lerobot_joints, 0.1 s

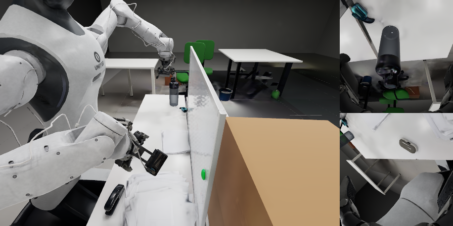R joints -90 -24 83 -131 47 56 37, 281 -155 240, 13 65 -75, -51 -61 -61, 120. L joints 103 32 -78 -93 79 -53 12, 337 559 276, 2 13 -99, -99 13 0, 120. Camera 418 -589 646, -4 87 -49, 100 5 0
{"right_j1.pos": -89.7, "right_j2.pos": -23.5, "right_j3.pos": 83.4, "right_j4.pos": -130.9, "right_j5.pos": 46.8, "right_j6.pos": 56.4, "right_j7.pos": 37.3, "right_grip.pos": 100, "left_j1.pos": 103.3, "left_j2.pos": 31.6, "left_j3.pos": -77.6, "left_j4.pos": -93.5, "left_j5.pos": 78.5, "left_j6.pos": -53.4, "left_j7.pos": 11.7, "left_grip.pos": 100}

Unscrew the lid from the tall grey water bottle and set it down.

{"right_j1.pos": -81.2, "right_j2.pos": -23.3, "right_j3.pos": 73.2, "right_j4.pos": -129.7, "right_j5.pos": 53.9, "right_j6.pos": 57.4, "right_j7.pos": 30.9, "right_grip.pos": 100, "left_j1.pos": 108.1, "left_j2.pos": 33.8, "left_j3.pos": -77.6, "left_j4.pos": -87.2, "left_j5.pos": 81.2, "left_j6.pos": -50.1, "left_j7.pos": 18.6, "left_grip.pos": 100}
